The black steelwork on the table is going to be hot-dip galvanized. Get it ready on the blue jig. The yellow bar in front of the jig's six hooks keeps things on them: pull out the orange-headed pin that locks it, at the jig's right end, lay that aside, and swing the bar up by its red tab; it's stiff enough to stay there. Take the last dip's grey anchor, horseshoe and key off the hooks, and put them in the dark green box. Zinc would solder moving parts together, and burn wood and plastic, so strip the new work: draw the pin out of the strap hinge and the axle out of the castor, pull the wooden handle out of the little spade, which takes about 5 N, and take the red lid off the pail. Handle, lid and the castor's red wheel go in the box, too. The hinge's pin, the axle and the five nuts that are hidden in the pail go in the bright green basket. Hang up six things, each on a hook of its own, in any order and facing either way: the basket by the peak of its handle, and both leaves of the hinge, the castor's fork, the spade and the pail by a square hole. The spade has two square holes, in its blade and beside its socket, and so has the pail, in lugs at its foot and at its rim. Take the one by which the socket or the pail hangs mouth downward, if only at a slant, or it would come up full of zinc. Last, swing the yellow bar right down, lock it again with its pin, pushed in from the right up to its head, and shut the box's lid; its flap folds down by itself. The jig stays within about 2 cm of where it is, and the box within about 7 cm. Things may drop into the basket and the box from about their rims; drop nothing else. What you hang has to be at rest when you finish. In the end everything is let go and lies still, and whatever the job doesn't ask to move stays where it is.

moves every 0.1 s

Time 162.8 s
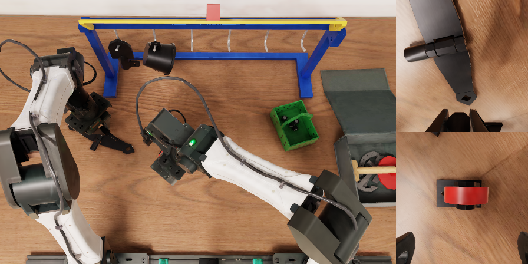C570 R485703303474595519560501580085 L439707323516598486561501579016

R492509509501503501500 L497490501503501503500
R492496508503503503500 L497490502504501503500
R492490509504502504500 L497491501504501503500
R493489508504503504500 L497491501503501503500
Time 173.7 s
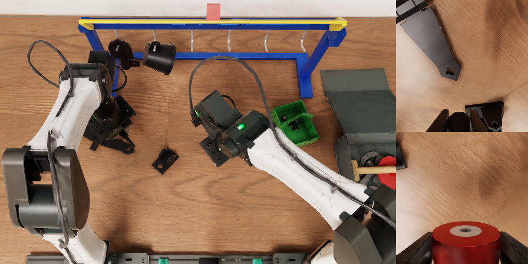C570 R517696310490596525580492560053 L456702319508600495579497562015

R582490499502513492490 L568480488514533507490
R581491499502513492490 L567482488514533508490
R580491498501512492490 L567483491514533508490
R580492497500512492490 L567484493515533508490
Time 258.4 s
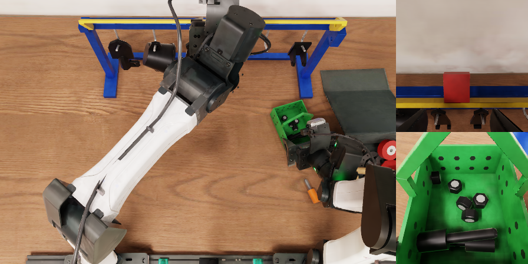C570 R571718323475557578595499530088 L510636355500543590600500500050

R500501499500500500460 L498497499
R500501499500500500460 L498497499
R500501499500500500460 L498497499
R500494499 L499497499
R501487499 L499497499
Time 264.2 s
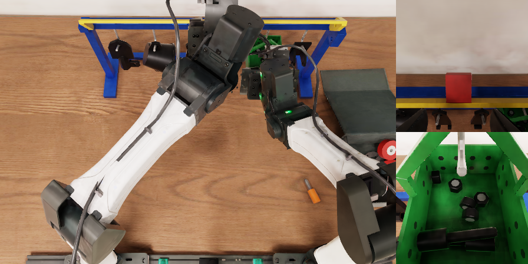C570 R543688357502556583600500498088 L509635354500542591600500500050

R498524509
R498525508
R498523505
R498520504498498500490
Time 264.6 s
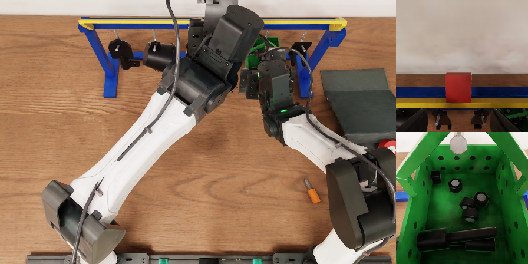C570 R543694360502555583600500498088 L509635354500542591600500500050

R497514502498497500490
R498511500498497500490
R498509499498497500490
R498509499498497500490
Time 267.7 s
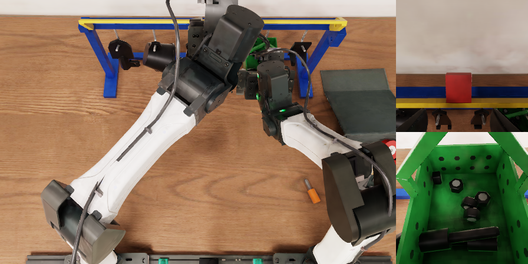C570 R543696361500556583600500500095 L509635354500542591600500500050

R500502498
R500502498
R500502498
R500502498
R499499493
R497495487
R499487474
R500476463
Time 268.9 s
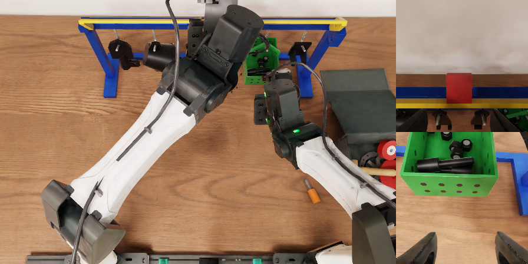C570 R548694338504570572600491503045 L509635355499542591600500501050

R534506440483495488493 L500507523
R534506440482494489500 L502511532498501500500
R533508440482493492500 L506513535
R531509440482491495500 L508512532498503500500
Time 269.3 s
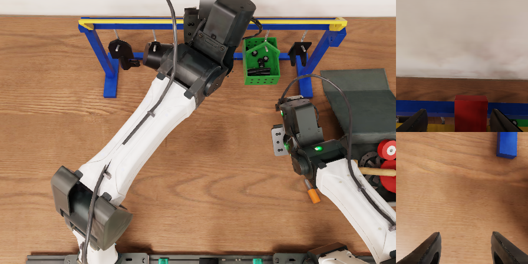C570 R560698317511584553597480511042 L507638363497543590600500503050

R530511439481490499500 L511511517499504500500
R528512439481489502500 L512510506500504500500
R525514439482488505500 L512511500500503499500
R523514439482488508500 L510518496498503500500
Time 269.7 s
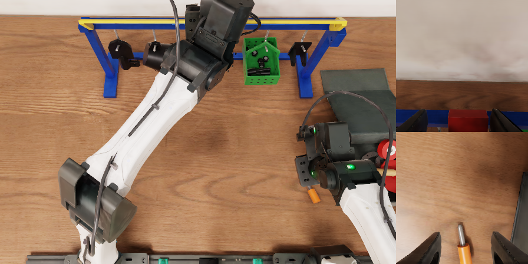C570 R571701298510594534597483518042 L507640366498542591600500503050

R520514443485487510500 L507517493499503500500
R517513448488486511500 L506511490
R508517463492487510500 L506513486502502500500
R500522478496487508500 L508516485503502501500
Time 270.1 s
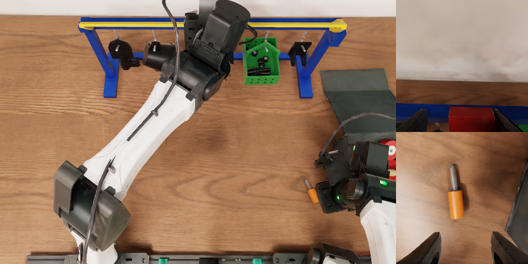C570 R580706280500599517597496525042 L507643364498538592600498502050

R494521489499489506500 L508521483504502502500
R493519495499492504500 L508524482505502502500
R493512497500495503500 L507530483506502503500
R494507497500497503500 L506533484507501504500
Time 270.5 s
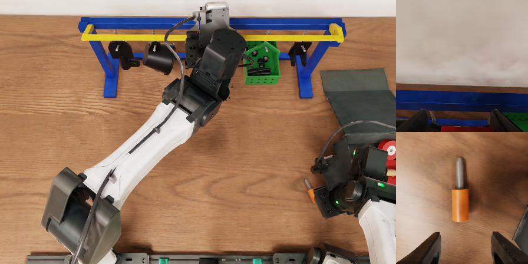C570 R580711279497599515595498531042 L508649360500528596600496501050

R495504496500498503500 L504536487509501504500
R495503497500498503500 L504536490510501504500
R495503497 L503536493511501505500
R495503497 L504537496512500506500
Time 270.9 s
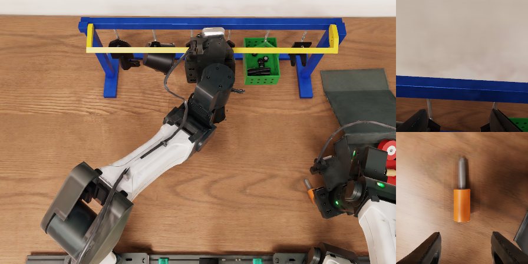C570 R580711279496599515595499532042 L507654358500509600600492501050

R495503497 L506544499507500508500
R496503497 L508552499500501510500
R496503497 L508549499496501509500
R496503497 L508541499496502506500
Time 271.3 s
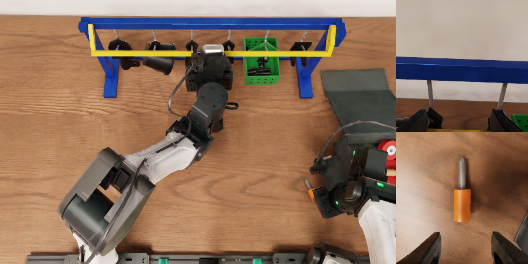C570 R580711279496599515595499533042 L507664358499502600600496501050

R496503497 L507532503497501505500
R496503497 L505528507496501504500
R496502497 L505524510496501504500
R498501499 L506519511497501503500
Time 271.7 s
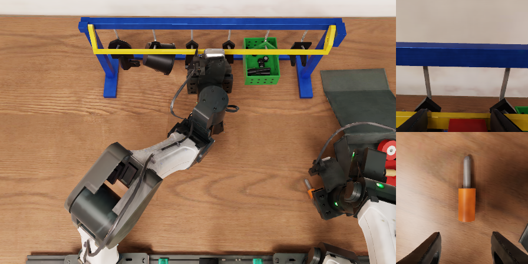C570 R579712278494599515594500533042 L507668358499503600600498501050

L506514510497502502500
L506508509
L506504508
L507502508
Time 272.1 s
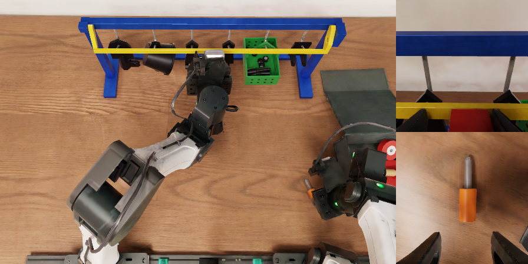C570 R579712278494599515594501533042 L507671359498505600600500502050

L507502508
L507502508
L507502508
L507502508
L507502506
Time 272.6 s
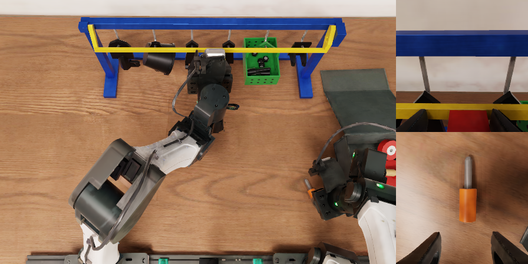C570 R579712278494599515594501533042 L507671360498506600600500502050

L506500503
L506500503
R499507501 L507501497
R499513503500501499500 L508501490
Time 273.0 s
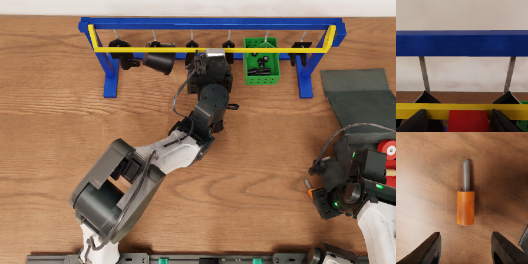C570 R579713279494598517594500533042 L507671360498506600600500502050

R498523503 L508502475
R498530502497502500500 L505502461
R498527499496502500500 L504503454
R498521497495502500500 L500495456
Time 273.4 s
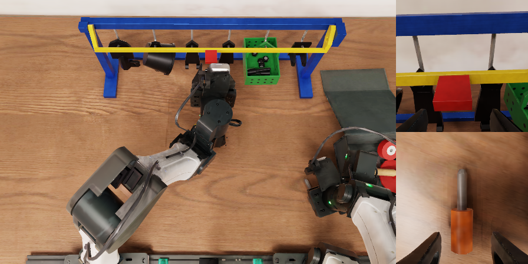C570 R579721281494598518595499533042 L510674351502507600600501498050

R498511497496502500500 L496492466502498498500
R498506497497502499500 L494494472
R499503498498501499460 L494496481
R500503498498501499460 L495496486
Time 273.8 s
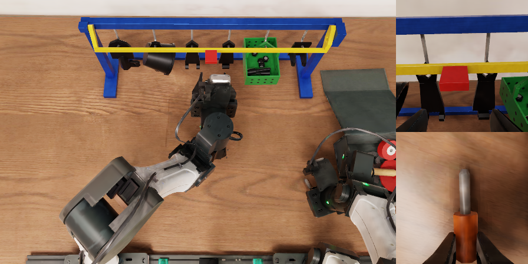C570 R578722281494598517595500532017 L510673345501506600600501499050

R500502498498501499482 L495495489
R500502498498501499483 L496496489
R500502498498501499483 L496496489
R500502498 L497496489
R500502498 L497496489
R500502498 L497495489
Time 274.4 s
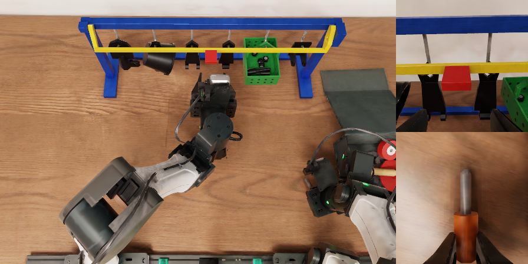C570 R578722281494598517595500532017 L510673345501506600600501499050

R500502498 L497496489
R500502498 L497495489
R500502498 L497496490
R500502498 L497496489
R501495498 L497496489
R501489498 L497496489
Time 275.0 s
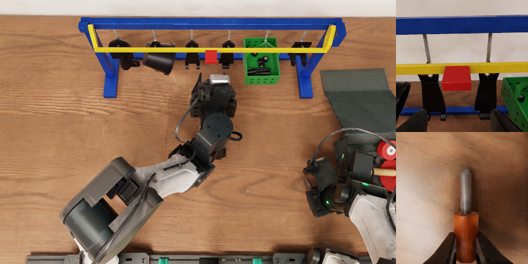C570 R578722280494599516595501531017 L510673345501506600600501499050

R504476505501499499490 L497496490
R507463516506497499490 L497496490
R515452541517490499490 L498496492
R519448556524485499490 L498497493
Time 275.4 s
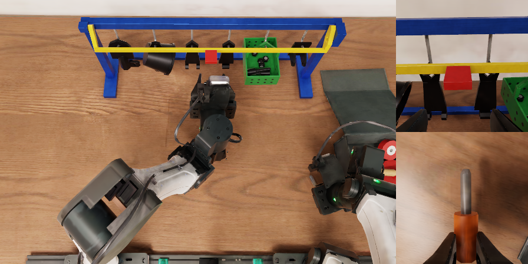C570 R579715281494598517595501532017 L509673344500505600600501499050

R519447562527478499490 L498497493
R518448563529475499490 L498497493
R517449565530472497490 L498498494
R516450564530471495490 L498498494
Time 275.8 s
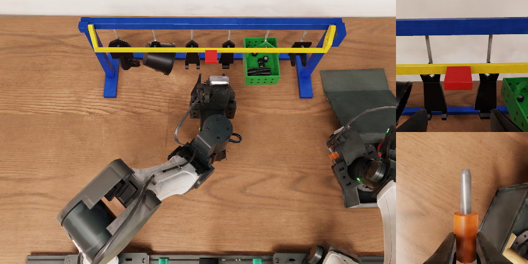C570 R588699303490589545586485549017 L509672344500505600600501500050

R515450565531470492490 L499498494
R516450565532471490490 L498498494
R516451565532471487490 L498498494
R517453564532471485490 L499498494
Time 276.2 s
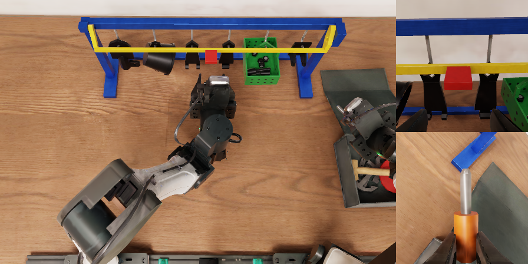C570 R595686324485571569567456560017 L509672344500505600600501500050

R517455563532472482490 L498498494
R517457562533472480490 L498498494
R517459561532474477490 L498498494
R517462559531475476490 L499498494
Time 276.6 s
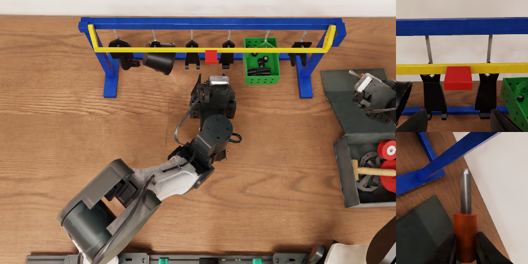C570 R602676343479550584542427554017 L509672344500505600600501500050

R515467553528478476490 L499498494
R514471548526480476490 L499498495
R510476540521484479490 L498498495
R506480534518486482490 L498498495
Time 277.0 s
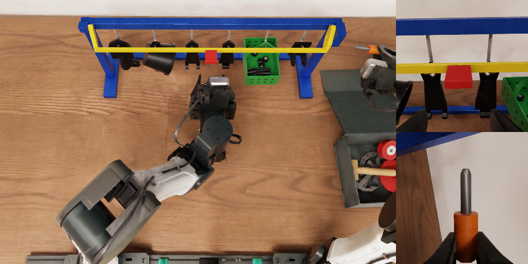C570 R607669361471531591510407535017 L509672344500505600600501500050

R493484522513490488490 L499498496
R481488513508493492490 L499498496
R479491506504496496490 L499499496
R479494504502497498490 L499499496
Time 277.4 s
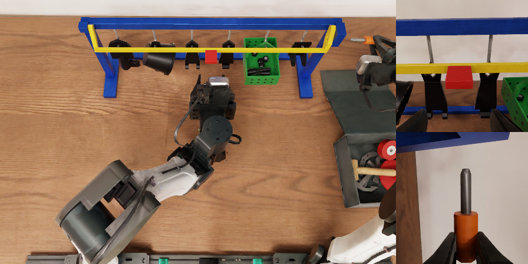C570 R604667365467526591501404528017 L509672344500505600600501500050

R489495501 L499499496
R495492500 L499499496
R498490500502501498490 L499499496
R498490500502501498490 L499499496
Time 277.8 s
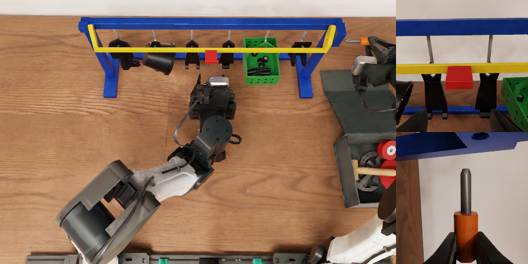C570 R602668365467527591501404529017 L509672343500505600600501500050

R498489500503501498490 L499499496
R498489500503501498490 L500499497
R497489500 L500499498
R497489500
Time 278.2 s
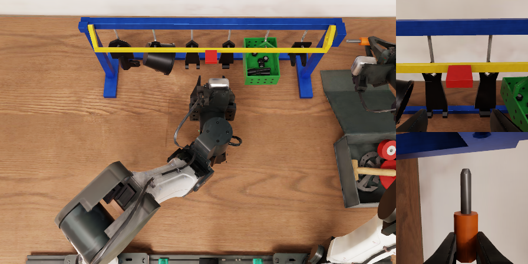C570 R602668365467526591501404528017 L509672343500505600600500500050

R497489500
R497488500
R497489500
R497488500
R497488500
R497488500
R497489500
R497488500
R498490500
R499491500
R499491500
R499491500
R499491500
R499491500
R499491500
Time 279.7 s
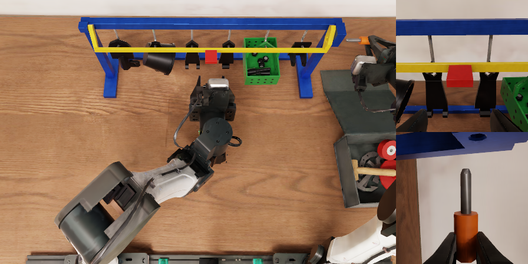C570 R602667365468526591500404527017 L509672343500505600600500500050

R499492500
R499495500
R499497500
hold
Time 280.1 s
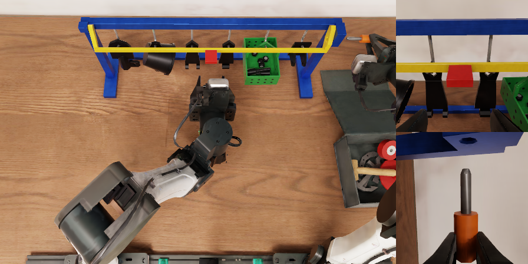C570 R602666365468525591500403526017 L509672343500505600600500500050

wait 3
R497500499
R495499498
R493499498
R493500498
R496502498
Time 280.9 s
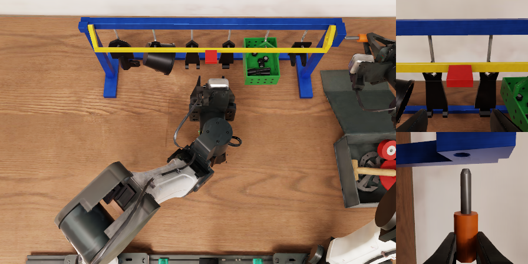C570 R599664365468524591499403526017 L509672343500505600600500500050

R499503499
R501503499
R501503499
R500503499
R500503499
R501503499
R501502499
R500502500
R500502500
R500502500
R500502500
R500502499
R500502499
R500502499
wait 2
R499501500
R498501500
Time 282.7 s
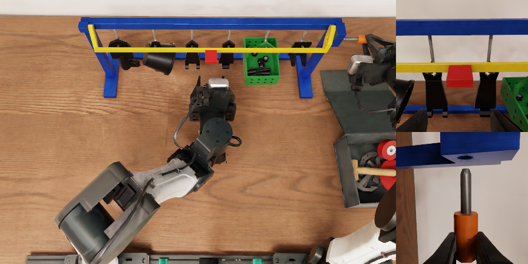C570 R599665365468525591500403526017 L509672343500505600600500500050

R495501500
R493501499500499500490
R492501500500498500490
R491500500
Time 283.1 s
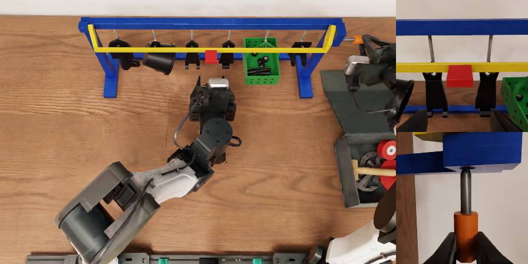C570 R597666365467525591500403526017 L509672343500505600600500500050

R491501501500497500490
R491500501
R494501501
R494501501
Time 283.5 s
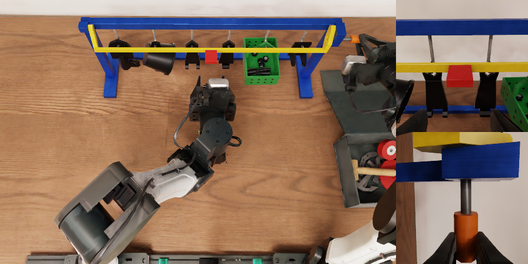C570 R595665365466525591499403526017 L509672343500505600600500500050

R497501500
R498501500
R498501500
R498501500
R498501500
R498501500
R498501500
R498501500
R498501500
R498501500
hold
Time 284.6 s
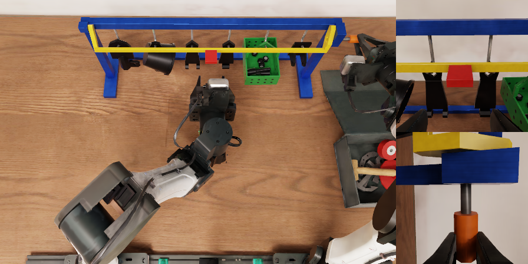C570 R594665365465525591499403526017 L509672343500505600600500500050

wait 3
R498501500
R496501500
R493501500
R491501500
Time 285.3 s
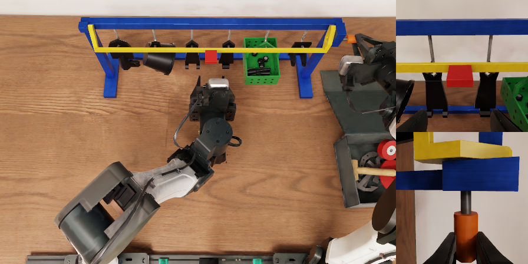C570 R592665365464525590499403526017 L509672343500505600600500500050

R493501500
R495501500
R496501500
R496502500
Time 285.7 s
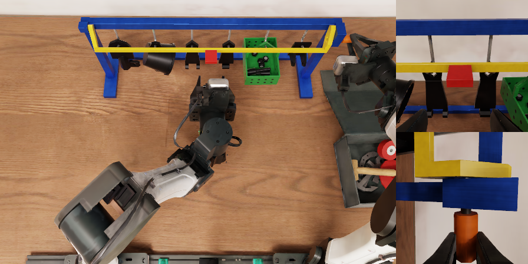C570 R590665365464525590498403526017 L509672343500505600600500500050

R495502500500501501490
R494501500
R494501499
R492501499499499501490
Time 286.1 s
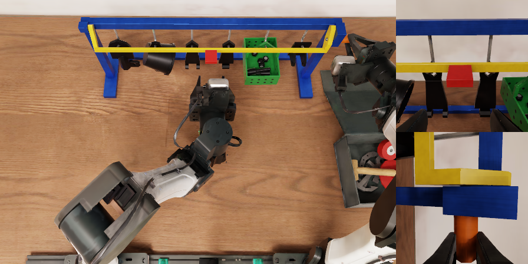C570 R589665365464524590498403526017 L509672343500505600600500500050

R490501499
R489501499500497502490
R486501499499496502490
R484501498499496502490
R487501499500497502490
R490501499499497502490
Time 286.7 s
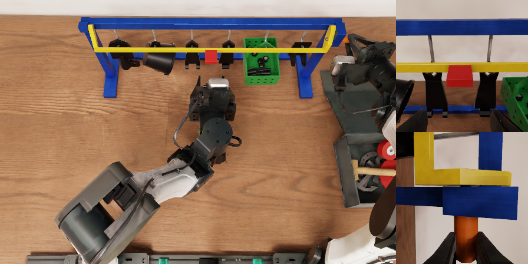C570 R589665365465525590498403526017 L509672343500505600600500500050

R492501499499497502490
R495501499500498501490
R497501500500499501490
R498501500
R500501500499500501490
R502501500
R502501500
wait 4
R501501500500500501529
R500500501500500500529
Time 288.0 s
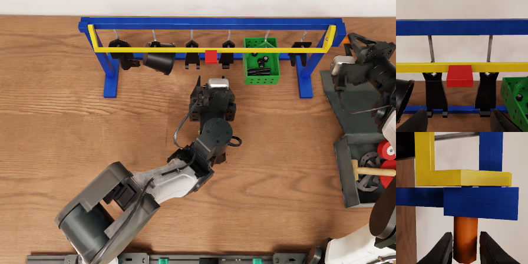C570 R588665365464525590499403526034 L509672342500505600600500500050

R500500501500500500522
R502500501
R503499502
R503499502
R505498496
R508496490
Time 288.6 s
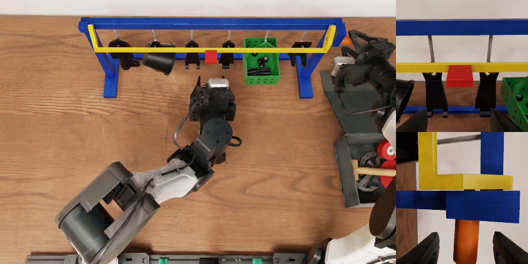C570 R588666364463525589499404527045 L509672342500505600600500500050

R512493476
R518489464501503499500
R514495463496508501494
R506504469490512504494
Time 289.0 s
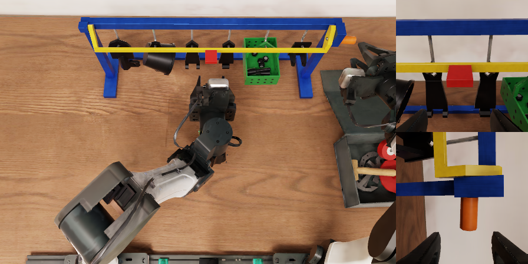C570 R591664355465527590502405530043 L509672342500505600600500500050

R501519476483520507500
R503529480478528508500
R504535482475535506500
R506536482475540504500
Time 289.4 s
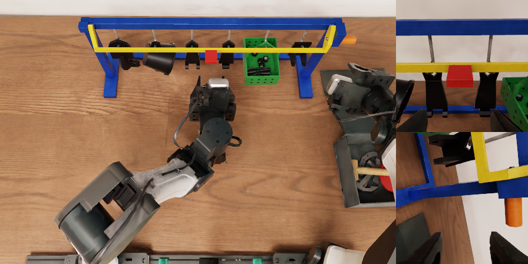C570 R587672346477546586518415550040 L509672342500505600600500500050

R511538480477544498500
R514539478478547494500
R516541474482549487500
R518540472486551482500
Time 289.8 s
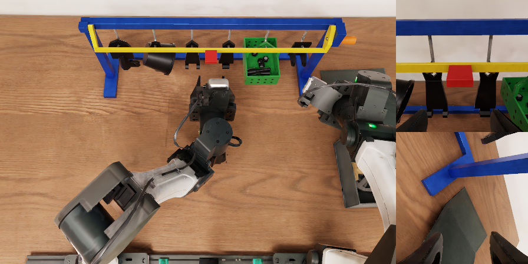C570 R582686339511570570538432562040 L509672342500505600600500500050

R519542470492550475500
R521544468496549469500
R522540468502543466500
R522530471509537464500
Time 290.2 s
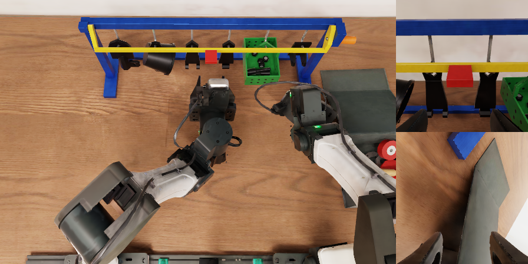C570 R580701332547570553542429557040 L509672342500505600600500500050

R531519483511528471500
R538512493510520478500
R535505498507513485500
R531505497502509489500
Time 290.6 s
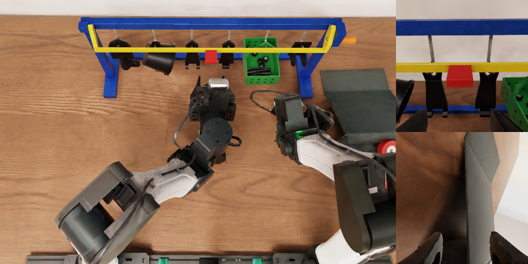C570 R587707331570553548537416539040 L509672342500505600600500500050

R521504494498506491500
R515503493497504492500
R512502494498503493500
R511502494498503493500
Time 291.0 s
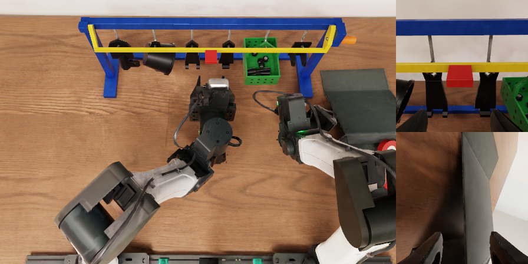C570 R589708331571552547536415539040 L509672342500505600600500500050

R511502493498504494500
R511502493498504494500
R511502493498504494500
R511502493498504494500
R511502493498504494500
R511502493498504494500
R511502493498504494500
R511502493499504494500
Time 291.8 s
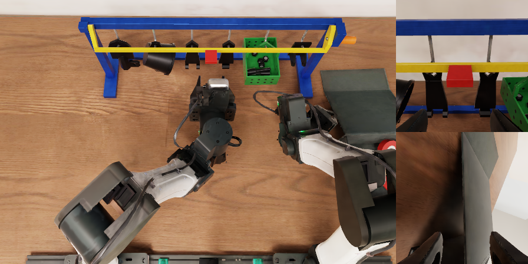C570 R590708331572551546535415540040 L509672342500505600600500500050

R509502494499503495500
R506501496499502496500
R504500498500501497500
R504500499
